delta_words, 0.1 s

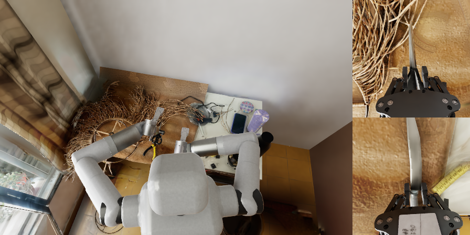R 30 1201 455, 5 94 33, 98 0 -18, 20. L -112 1144 564, 10 91 39, 96 0 -27, 25. Camera 1224, 0 86 50, 100 0 0

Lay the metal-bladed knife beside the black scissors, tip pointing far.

R down 4 away 1 tipaway 0 close 20 L right 0 close 25
